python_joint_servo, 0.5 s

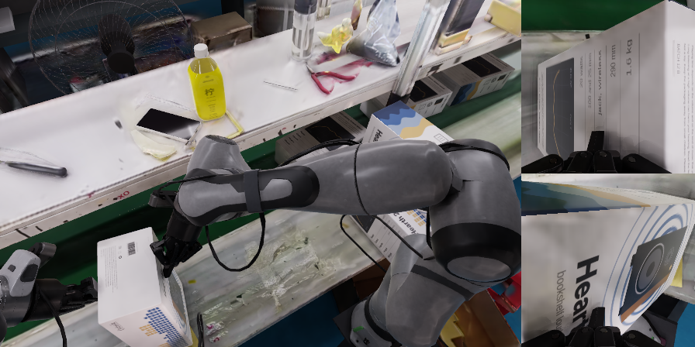R joints 37 -7 6 -129 49 127 11, 319 170 319, -23 59 -77, -2 -80 -60, 0. L joints -11 -39 33 -149 -15 106 25, 336 316 314, 3 -58 -81, -12 -81 57, 0. Camera -44 119 1067, 54 -30 -79, -49 -87 0
right.servo_j([0.649, -0.129, 0.110, -2.246, 0.850, 2.219, 0.190])
right.gripper.move(0.000)
left.servo_j([-0.199, -0.684, 0.578, -2.597, -0.264, 1.857, 0.439])
left.gripper.move(0.000)

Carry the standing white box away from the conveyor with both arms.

right.servo_j([0.714, 0.028, 0.182, -2.069, 0.899, 2.336, 0.277])
left.servo_j([-0.194, -0.669, 0.682, -2.532, -0.247, 1.724, 0.527])
